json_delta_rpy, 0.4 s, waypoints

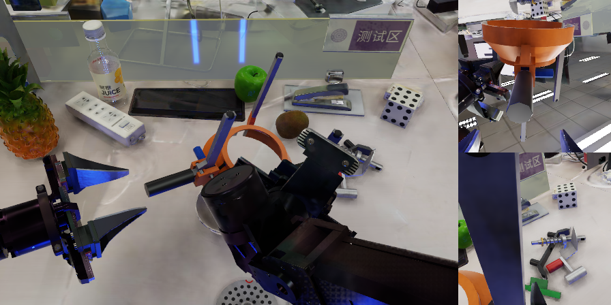R 406 -144 171, 84 -46 -28, -53 -81 -25, 14. L 352 99 196, 46 -87 -15, 88 43 20, 55. Camera 71 -26 604, 65 -1 -76, -1 -100 0

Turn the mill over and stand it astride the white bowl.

{"right": {"position": {"x": -0.2, "y": -0.1, "z": -0.1}, "rotation": {"roll": 0.0, "pitch": -0.1, "yaw": 0.0}, "grip": 0.00}, "left": {"position": {"x": 21.0, "y": -37.9, "z": -10.2}, "rotation": {"roll": 0.5, "pitch": -0.7, "yaw": 0.6}, "grip": 0.64}}
